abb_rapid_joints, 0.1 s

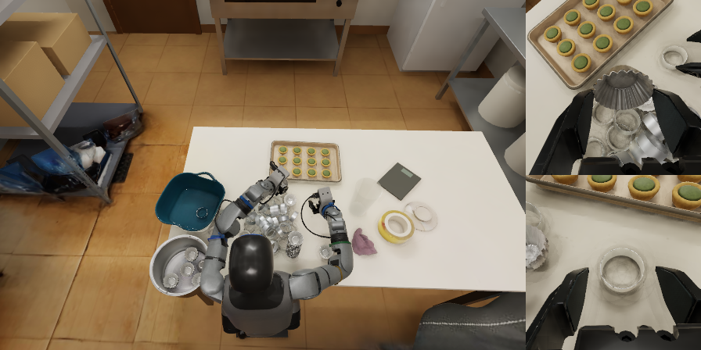R joints -34 -50 6 15 46 45 17, 394 -257 40, 78 21 -59, 25 -97 -2, 62. L joints -104 10 -56 50 -64 59 -4, 412 -101 158, 58 -50 -65, -74 -66 -15, 51. Camera -193 -20 1123, 56 -1 -83, -3 -100 -1
T_ROB_R: MoveAbsJ [-33.8,-50.0,6.5,15.0,45.6,44.6,17.1], vmax, fine, tool0;
T_ROB_R: g_MoveTo 62.0;
T_ROB_L: MoveAbsJ [-104.4,10.0,-55.8,50.4,-63.7,58.9,-4.0], vmax, fine, tool0;
T_ROB_L: g_MoveTo 51.5;

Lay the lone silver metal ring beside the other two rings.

T_ROB_R: MoveAbsJ [-35.3,-49.9,7.1,15.3,44.9,44.6,17.0], vmax, fine, tool0;
T_ROB_R: g_MoveTo 62.4;
T_ROB_L: g_MoveTo 46.5;
